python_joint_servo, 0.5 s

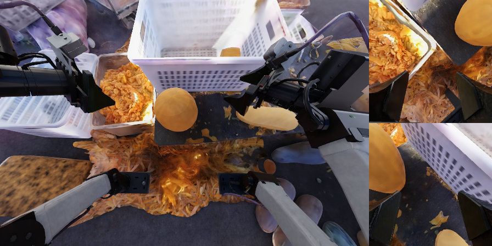R joints -7 60 48 -19 -53 -29, 302 -159 242, 61 73 -31, 78 -62 7, 87. L joints 21 76 78 -70 43 49, 275 251 239, 49 -55 -68, -64 -75 14, 75. Camera 74 1 564, 32 0 -95, 1 -100 0
right.servo_j([-0.120, 1.048, 0.846, -0.327, -0.921, -0.512])
right.gripper.move(0.087)
left.servo_j([0.359, 1.335, 1.358, -1.226, 0.749, 0.862])
left.gripper.move(0.075)

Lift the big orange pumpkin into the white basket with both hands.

right.servo_j([-0.055, 1.171, 0.533, -0.029, -1.111, -0.560])
left.servo_j([0.390, 1.418, 1.288, -1.281, 1.013, 1.273])
left.gripper.move(0.074)
